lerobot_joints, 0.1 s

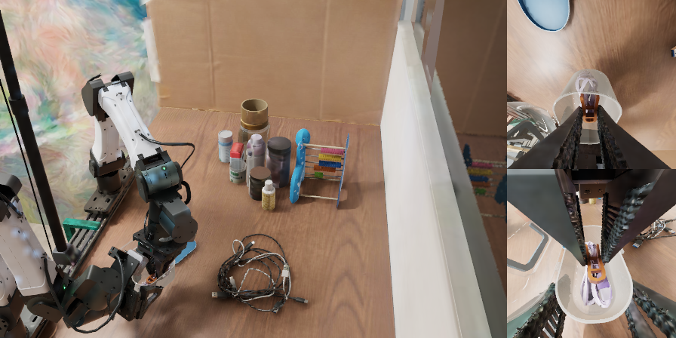R joints 13 87 7 42 -45 -29, 226 -81 60, 39 80 -45, 90 -44 -1, 56. L joints -45 115 85 -56 14 -114, 243 -55 81, -12 -21 -97, 92 -40 -3, 17. Camera 579 -765 914, -13 80 -59, 99 17 0
{"right_j1.pos": 12.7, "right_j2.pos": 87.3, "right_j3.pos": 6.9, "right_j4.pos": 41.8, "right_j5.pos": -45.2, "right_j6.pos": -28.6, "right_grip.pos": 61, "left_j1.pos": -44.5, "left_j2.pos": 114.8, "left_j3.pos": 84.9, "left_j4.pos": -56.0, "left_j5.pos": 13.8, "left_j6.pos": -113.5, "left_grip.pos": 19}

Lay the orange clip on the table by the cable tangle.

{"right_j1.pos": 12.7, "right_j2.pos": 87.3, "right_j3.pos": 6.9, "right_j4.pos": 41.8, "right_j5.pos": -45.2, "right_j6.pos": -28.6, "right_grip.pos": 49, "left_j1.pos": -43.8, "left_j2.pos": 111.1, "left_j3.pos": 86.6, "left_j4.pos": -58.2, "left_j5.pos": 13.8, "left_j6.pos": -112.8, "left_grip.pos": 12}
